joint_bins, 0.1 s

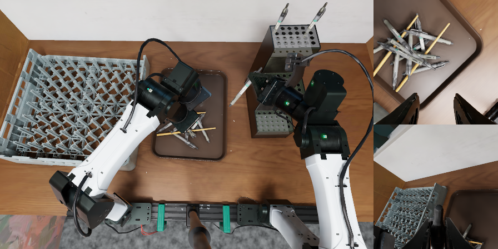R joints 2 66 66 -22 -36 30, 350 -150 369, 74 59 -31, 29 -71 -64, 12. L joints -36 94 96 -75 9 11, 275 27 251, 16 -28 -95, -74 -67 7, 29. Camera 24 19 906, 34 1 -94, 2 -100 -1

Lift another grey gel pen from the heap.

125 131 139 119 134 113 0 138 124 109 143 129 142 81
